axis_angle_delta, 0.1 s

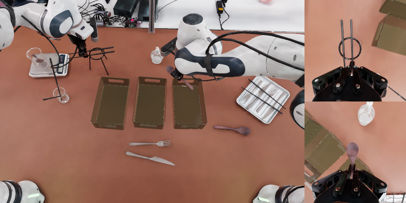R 551 -141 122, -2 -1 -100, 69 -72 0, 10. L 665 340 134, 0 -1 -100, -98 -21 0, 5. Camera -5 5 961, 45 -1 -89, 1 -100 2

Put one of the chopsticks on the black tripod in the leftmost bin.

right position: -2.1 3.3 0.1; rotation: 0.12 -0.23 -0.97 4.2; gripper: 0.0
left position: -0.6 0.3 1.6; rotation: 0.53 0.70 0.48 1.0; gripper: 0.0
